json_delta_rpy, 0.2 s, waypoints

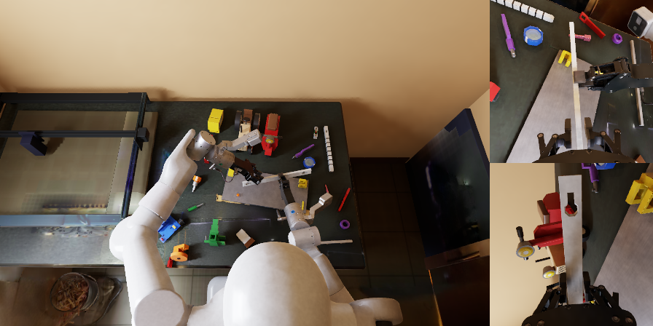R 474 -77 108, 91 19 -36, -35 -7 -93, 20. L 479 5 131, -10 -74 -66, -91 -19 36, 17. Camera 36 52 1191, 42 0 -91, 0 -100 0

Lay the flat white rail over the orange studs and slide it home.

{"right": {"position": {"x": 0.0, "y": 0.0, "z": 0.1}, "grip": 0.00}, "left": {"position": {"x": -0.5, "y": 0.7, "z": 0.6}, "rotation": {"roll": 0.0, "pitch": 0.1, "yaw": 0.1}, "grip": 0.25}}
